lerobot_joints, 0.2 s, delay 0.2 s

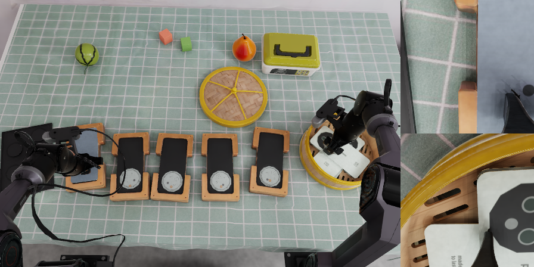R joints -16 111 -75 1 63 -57, 347 -404 40, -1 0 -100, 70 -72 -1, 65. L joints 3 86 -40 6 33 -11, 278 319 41, 23 4 -97, 13 -99 -1, 21. Camera 9 -4 872, 40 -1 -91, -1 -100 1
{"right_j1.pos": -15.8, "right_j2.pos": 111.3, "right_j3.pos": -75.2, "right_j4.pos": 0.5, "right_j5.pos": 62.7, "right_j6.pos": -57.0, "right_grip.pos": 65, "left_j1.pos": 3.3, "left_j2.pos": 85.8, "left_j3.pos": -40.0, "left_j4.pos": 6.2, "left_j5.pos": 33.1, "left_j6.pos": -11.5, "left_grip.pos": 21}

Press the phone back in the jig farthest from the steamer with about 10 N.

{"right_j1.pos": -15.9, "right_j2.pos": 110.2, "right_j3.pos": -75.8, "right_j4.pos": 0.8, "right_j5.pos": 63.8, "right_j6.pos": -57.5, "right_grip.pos": 90, "left_j1.pos": 3.1, "left_j2.pos": 87.1, "left_j3.pos": -39.2, "left_j4.pos": 6.5, "left_j5.pos": 31.7, "left_j6.pos": -12.0, "left_grip.pos": 20}
